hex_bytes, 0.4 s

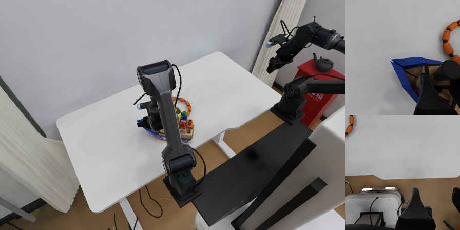R 451 609 784, -16 95 26, 84 -1 54, 49. L -106 813 652, -24 73 64, 94 1 34, 31. Camera 932, 0 77 64, 100 0 0

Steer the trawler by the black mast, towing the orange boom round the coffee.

8008008008008008009989BC7299A685E803790FFF
